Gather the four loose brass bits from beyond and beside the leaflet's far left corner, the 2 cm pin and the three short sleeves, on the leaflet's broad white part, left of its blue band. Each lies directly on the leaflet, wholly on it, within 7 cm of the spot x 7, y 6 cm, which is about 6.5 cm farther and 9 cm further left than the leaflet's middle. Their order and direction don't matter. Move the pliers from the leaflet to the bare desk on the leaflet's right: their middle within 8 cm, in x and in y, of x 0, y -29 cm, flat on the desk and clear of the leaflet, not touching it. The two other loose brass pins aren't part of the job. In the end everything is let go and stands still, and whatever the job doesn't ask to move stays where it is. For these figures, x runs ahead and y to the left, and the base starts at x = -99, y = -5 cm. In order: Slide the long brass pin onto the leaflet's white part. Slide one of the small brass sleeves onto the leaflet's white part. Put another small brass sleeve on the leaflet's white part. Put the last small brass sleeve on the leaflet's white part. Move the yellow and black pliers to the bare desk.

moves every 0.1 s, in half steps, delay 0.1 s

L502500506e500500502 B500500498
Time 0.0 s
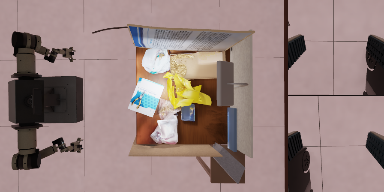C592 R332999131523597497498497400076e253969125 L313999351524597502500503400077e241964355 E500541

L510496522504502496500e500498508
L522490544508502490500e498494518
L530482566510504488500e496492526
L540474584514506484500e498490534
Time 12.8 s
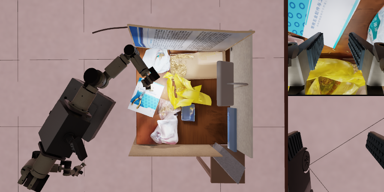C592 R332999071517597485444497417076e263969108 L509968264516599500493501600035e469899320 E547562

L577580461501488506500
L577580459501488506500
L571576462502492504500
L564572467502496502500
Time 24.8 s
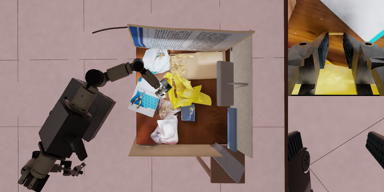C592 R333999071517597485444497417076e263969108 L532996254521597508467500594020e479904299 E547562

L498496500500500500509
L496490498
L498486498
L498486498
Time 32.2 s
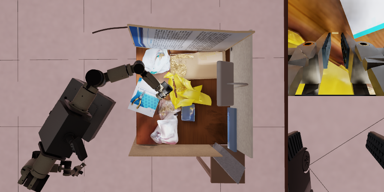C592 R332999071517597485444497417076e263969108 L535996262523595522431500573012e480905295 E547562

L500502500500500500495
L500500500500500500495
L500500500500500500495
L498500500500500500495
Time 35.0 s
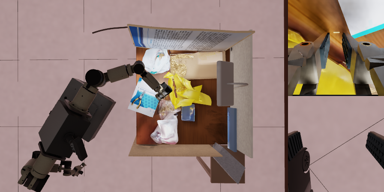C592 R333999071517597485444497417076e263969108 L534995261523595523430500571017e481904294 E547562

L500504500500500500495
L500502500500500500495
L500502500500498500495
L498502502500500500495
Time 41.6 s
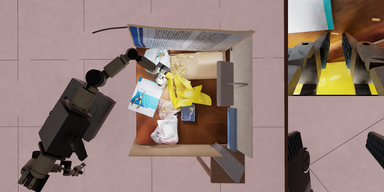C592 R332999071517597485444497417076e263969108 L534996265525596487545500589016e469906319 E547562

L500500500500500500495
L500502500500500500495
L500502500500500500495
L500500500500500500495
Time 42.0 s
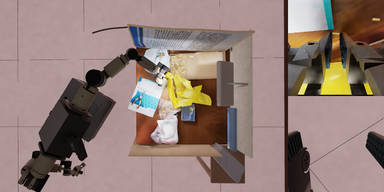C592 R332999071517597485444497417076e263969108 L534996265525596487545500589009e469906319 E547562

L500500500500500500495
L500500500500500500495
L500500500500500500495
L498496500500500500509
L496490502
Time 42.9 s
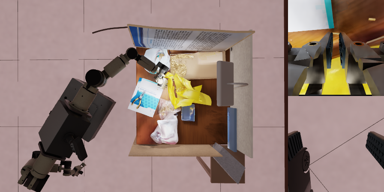C592 R332999071517597485444497417076e263969108 L533993266525596487545500589009e469906321 E547562

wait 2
L492500499
L482498498
L462498498
L446496498
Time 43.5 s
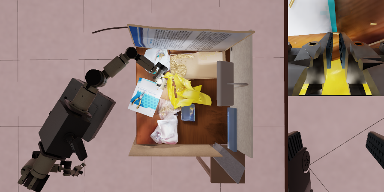C592 R332999071517597485444497417076e263969108 L528993265525596487545500589009e467906323 E547562

L438496497
L434496496
L448504498
L464512500
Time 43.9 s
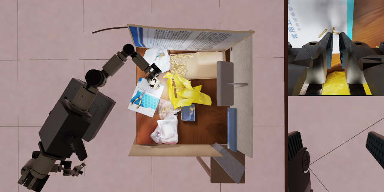C592 R332999071517597485444497417076e263969108 L515993264525596487545500589009e463906328 E547562

L480514500
L494514499
L498508502500500500514
L500502502500500500508
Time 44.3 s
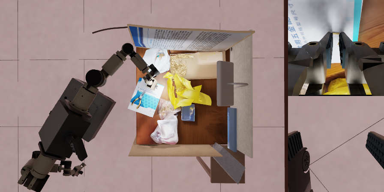C592 R332999071517597485444497417076e263969108 L513995264525596487545500589010e462907329 E547562

L500502500
hold
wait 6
L502488504
L503476510
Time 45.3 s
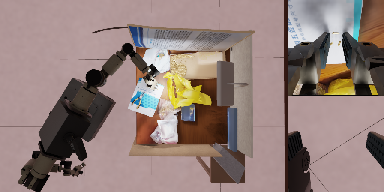C592 R332999071517597485444497417076e262969108 L512994265525596487545500589018e459907331 E547562

L535478530490494479506
L563482548483488460506
L570494560481486456505
L578502563479484453500
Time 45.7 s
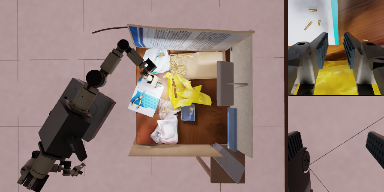C592 R331999071517597485444497417076e262969109 L523990270545587480541500591022e453908337 E547562

L552512544489490475500
L526518519
L515508506
L504502500
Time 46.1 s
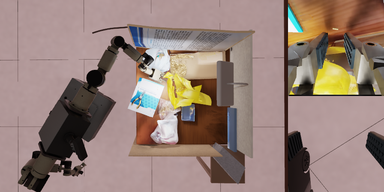C592 R333999071517597485444497417076e263969108 L533992280560577478535500594022e445908342 E547562

hold
hold
hold
L506504499500500500477
L513510495500500500477
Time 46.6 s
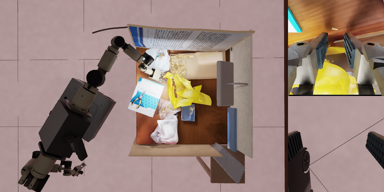C592 R333999071517597485444497417076e263969108 L534992280560577478535500594013e446908341 E547562

L513512493500500500487
L513512493
L508512497
L504510498
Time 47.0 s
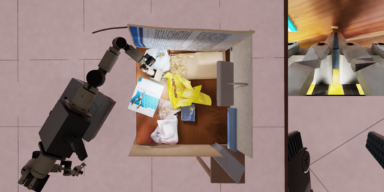C592 R333999071517597485444497417076e263969108 L536995278560577478535500594000e448908340 E547562

L496504502
L490500503
L481500508
L473502511
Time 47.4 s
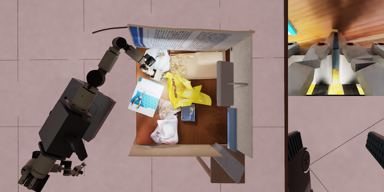C592 R333999071517597485444497417076e263969108 L535995279560577478535500594000e448908340 E547562

L471502511
L469500510
L468500512
L470500513
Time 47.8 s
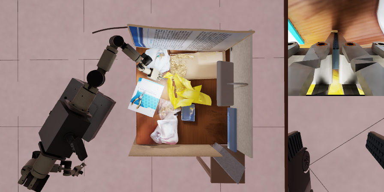C592 R333999071517597485444497417076e263969108 L529995281560577478535500594000e443907343 E547562

L479500508
L487502505
L496496502
L502488498
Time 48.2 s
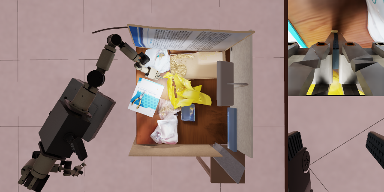C592 R333999071517597485444497417076e263969108 L525995283560577478534500594000e440907345 E547562

L500488498507504511523
L498492502511508523523
L500492498516514536518
L500492498521518547500
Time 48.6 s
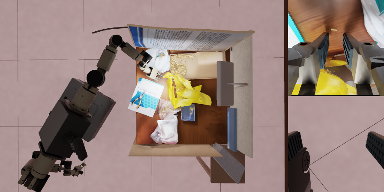C592 R333999071517597485445497417076e263969108 L523994284543589482540499591022e446907341 E547562

L503494492518516538500
L503498492514512530500
L500500496506506517500
L502498496
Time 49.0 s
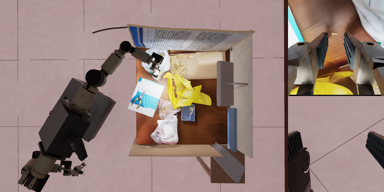C592 R332999071517597485444497417076e263969108 L523993283520597489549500587022e458907333 E547562

hold
hold
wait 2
L500506502504498504495
L500512504505494507495
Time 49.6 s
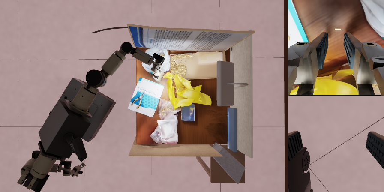C592 R332999071517597485444497417076e262969109 L524994282518598490549500587021e460907330 E547562

L502514502504496504495
L500514502502498504500
L500510500
L500506500
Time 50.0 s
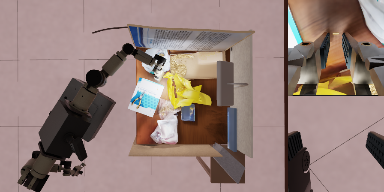C592 R332999071517597485444497417076e262969108 L524996283516598492547500589017e462907328 E547562

L500504500500500500495
L500502500500500500495
L500500500500500500495
L500500500500500500495
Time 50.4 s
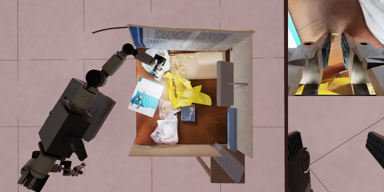C592 R332999071517597485444497417076e262969108 L524996283516598492546500589014e462907328 E547562

L500502500500500500495
L500502500500500500495
L498500500500500500495
L498500500500500500495
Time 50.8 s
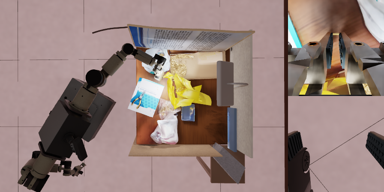C592 R332999071517597485444497417076e263969108 L524996283516598492546500589008e462907329 E547562

L500502500500500500495
L500502500500500502495
L498500500500500502495
L498494502502500500509
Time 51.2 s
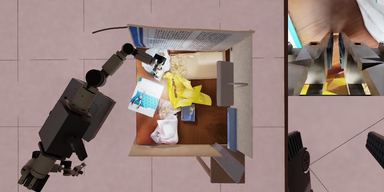C592 R332999071517597485444497417076e263969108 L524996283515598491546501589007e462907329 E547562

L498490502
L498486500
L498486500
L500492500
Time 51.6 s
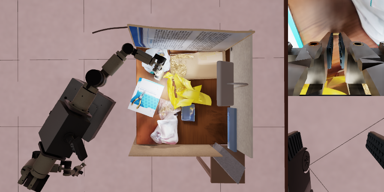C592 R332999071517597485444497417076e263969108 L523994284515599492546500589008e462907329 E547562

hold
hold
hold
L493500491
L486500484
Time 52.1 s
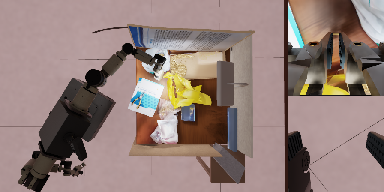C592 R332999071517597485444497417076e263969108 L523994283515599492546500589008e462907329 E547562

L471498468
L459496453
L454496448
L452498444
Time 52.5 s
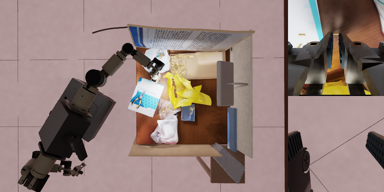C592 R332999071517597485444497417076e263969108 L515993274515599492546500589008e462906329 E547562

L461504453
L468510466
L482514482
L496516496
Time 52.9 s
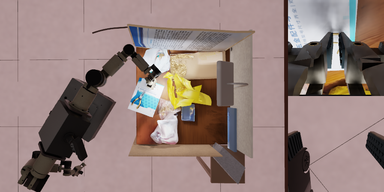C592 R332999071517597485444497417076e263969108 L508994266515599492546500589008e464907327 E547562

L498510500500500500514
L498502500500500500509
hold
hold
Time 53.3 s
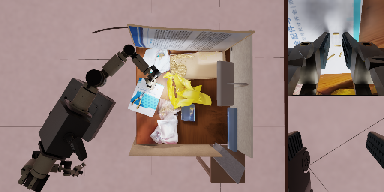C592 R332999071517597485444497417076e263969108 L508996266515599492546500589018e464907327 E547562

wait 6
L500488500
L500474500
L489462489500484502534
L477454477498470504534
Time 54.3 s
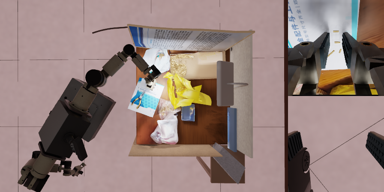C592 R333999071517597485444497417076e263969108 L506990266515599493540500592027e465906325 E547562

L463472459497448506523
L450492450499426510506
L447500451499424510500
L449504456497424510500
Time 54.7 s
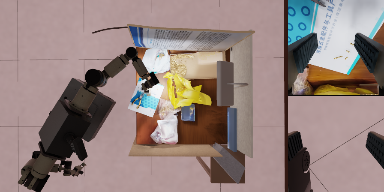C592 R333999071517597485444497417076e263969108 L496987256511599498488503599051e470904319 E547562

L447504455497424510500
L447504455499424510500
L443506451499430510500
L440506448497434510500
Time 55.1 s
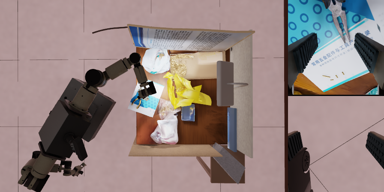C592 R333999071517597485444497417076e263969108 L484987246503600500434502575051e475904310 E547562

L458504463499458506500
L475504477500482502500
L487502490500492502500
hold
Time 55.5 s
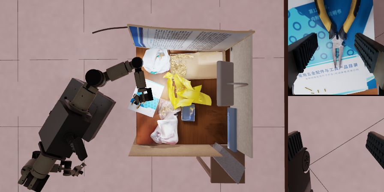C592 R333999071517597485444497417076e263969108 L477988240500600500419500559051e478904304 E547562

hold
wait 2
L500512500
L500524500
L500532502
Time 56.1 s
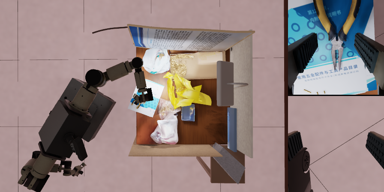C592 R333999071517597485444497417076e263969108 L477990240500600500419500559051e478905303 E547562

L500534502
L498524502
L498516502
L500508502500500500460
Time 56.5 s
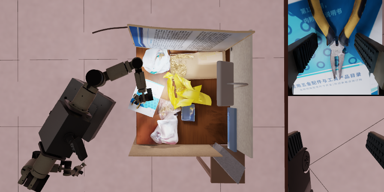C592 R333999071517597485444497417076e263969108 L477996240500600500419500559051e478907303 E547562

L500502502500500500460
L500502500500500500460
L500502500500500500463
L500500500500500500463
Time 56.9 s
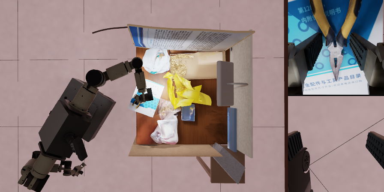C592 R333999071517597485444497417076e263969108 L477996240500600500419500559038e478907303 E547562

L500500500500500500463
L500496500
L500490500
L498480500
L498472500
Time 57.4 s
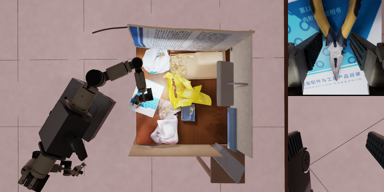C592 R333999071517597485444497417076e263969108 L477994241500600500419500559038e478906304 E547562

L500478500
L500486500
L500492500
hold
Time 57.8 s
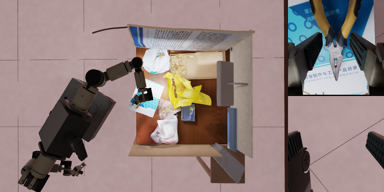C592 R333999071517597485444497417076e263969108 L477990241500600500419500559038e478905304 E547562

hold
hold
L501500488
L505500476
L510502449500494500490
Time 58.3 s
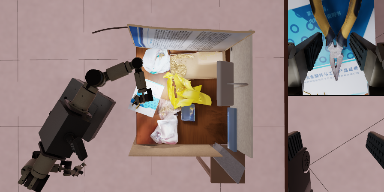C592 R333999071517597485444497417076e263969108 L478990238500600500419500559038e479904299 E547562

L513502425500490500490
L515500407500488500490
L519500394500484500490
L518500389500482500490
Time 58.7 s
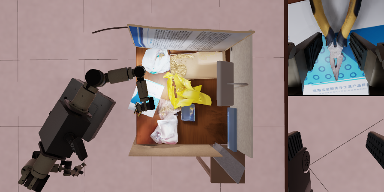C592 R333999071517597485444497417076e263969108 L481990221500600500414500551038e482903285 E547562

L518500389500482500490
L520500390500484500490
L518502389502484500490
L517506397502488500490
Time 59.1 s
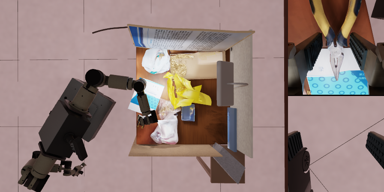C592 R333999071517597485444497417076e263969108 L486990193499600500407500537038e479903258 E547562

L516510405500492498490
L510522437
L504532464
L502528486
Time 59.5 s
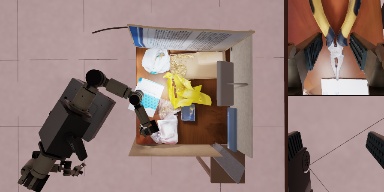C592 R332999071517597485444497417076e263969108 L488994178500600500406500535038e473905240 E547562

L498520498
L500510500500500500514
L500502502500500500514
L500500502500500500512
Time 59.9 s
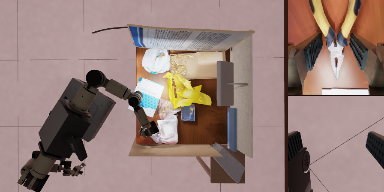C592 R332999071517597485444497417076e262969108 L488997177500600500406500535043e472907238 E547562

hold
hold
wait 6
L500488500
L500476500
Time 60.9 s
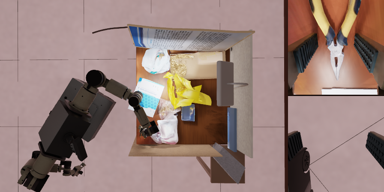C592 R332999071517597485444497417076e262969108 L488996177500600500406500535050e472906238 E547562

L495448506
L490424513
L486422520
L481426528
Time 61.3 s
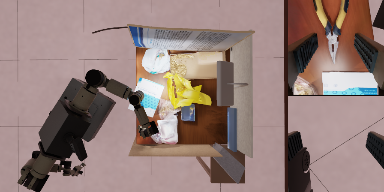C592 R332999071517597485444497417076e262969108 L486984179500600500406500535050e474900241 E547562

L486448520
L490470513
L495488507
hold
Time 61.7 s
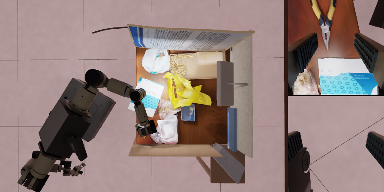C592 R332999071517597485444497417076e262969108 L483974183500600500406500535050e476893247 E547562

hold
hold
hold
hold
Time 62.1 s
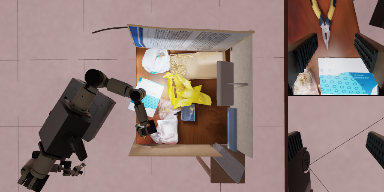C592 R332999071517597485444497417076e262969108 L483974183500600500406500535050e477893247 E547562

hold
hold
hold
hold
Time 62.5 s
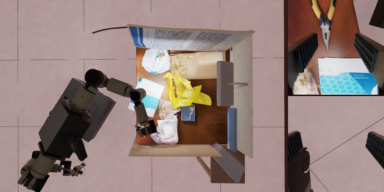C592 R332999071517597485444497417076e262969108 L483974183500600500406500535050e477893247 E547562

hold
hold
hold
hold
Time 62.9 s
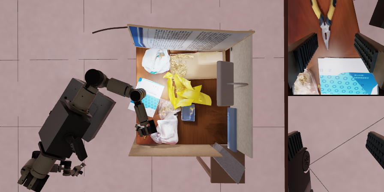C592 R332999071517597485444497417076e262969108 L483974183500600500406500535050e477893247 E547562

done
